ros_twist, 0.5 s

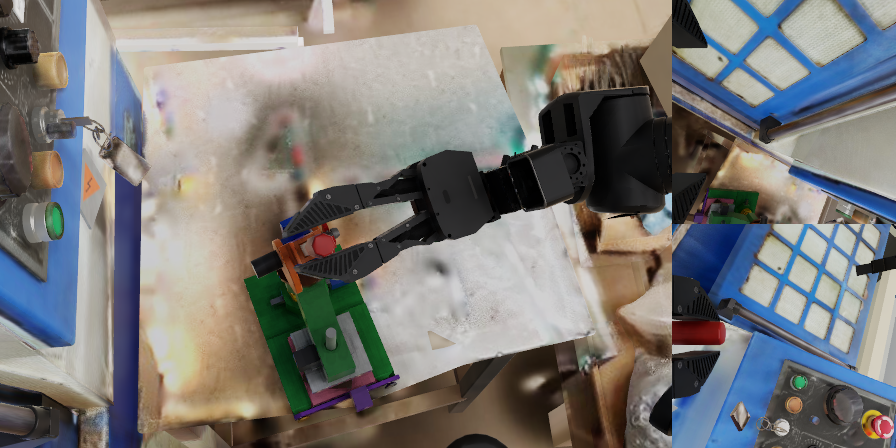R 369 -125 337, 37 92 10, 85 -38 36, 27. L 265 234 528, 54 -9 -84, -16 -99 0, 108. Camera 169 35 1039, 26 -26 -93, -71 -71 0

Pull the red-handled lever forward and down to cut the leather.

right_twist: {linear: {x: 0.096, y: -0.040, z: 0.010}, angular: {x: 0.18, y: 0.67, z: 0.00}}
right_gripper: {position: 0.026}
left_twist: {linear: {x: 0.000, y: 0.000, z: 0.000}, angular: {x: 0.00, y: 0.00, z: 0.00}}
left_gripper: {position: 0.108}
